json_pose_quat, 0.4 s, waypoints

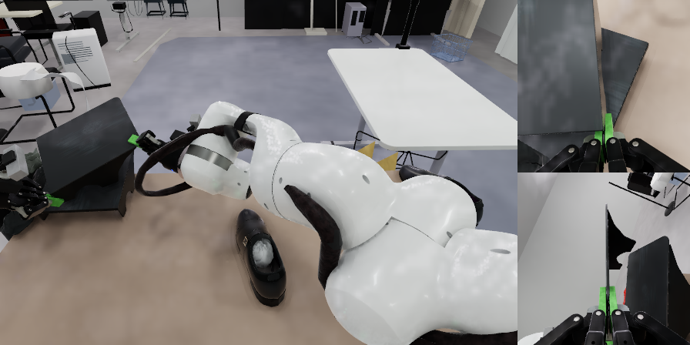R 666 299 188, 49 87 3, 35 -17 -92, 5. L 558 493 83, 51 -47 -72, -82 -53 -23, 4. Camera -16 1 628, 78 -2 -63, -3 -100 0
{"right": {"position": [0.666, 0.299, 0.188], "rotation": [0.644, -0.696, 0.038, -0.316], "gripper": 0.005}, "left": {"position": [0.558, 0.493, 0.083], "rotation": [0.075, 0.792, -0.481, 0.368], "gripper": 0.004}}

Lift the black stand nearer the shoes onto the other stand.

{"right": {"position": [0.664, 0.302, 0.175], "rotation": [0.645, -0.695, 0.036, -0.317], "gripper": 0.000}, "left": {"position": [0.556, 0.491, 0.067], "rotation": [0.078, 0.791, -0.484, 0.366], "gripper": 0.000}}
